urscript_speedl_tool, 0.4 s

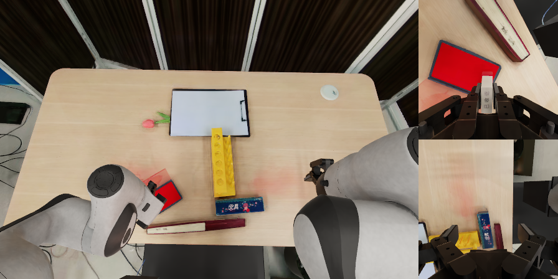R 235 563 76, -2 100 -1, -5 -1 -100, 85. L -198 793 92, 0 100 -2, -56 -1 -83, 15. Camera 867, 0 93 37, 100 0 0

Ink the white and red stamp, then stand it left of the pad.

speedl(in_tool([0.000, 0.000, 0.000, 0.00, 0.00, 0.00]), a=5) # right
rq_move(0) # right
speedl(in_tool([-0.090, 0.074, -0.001, -0.01, -0.01, 0.01]), a=5) # left
rq_move(255) # left
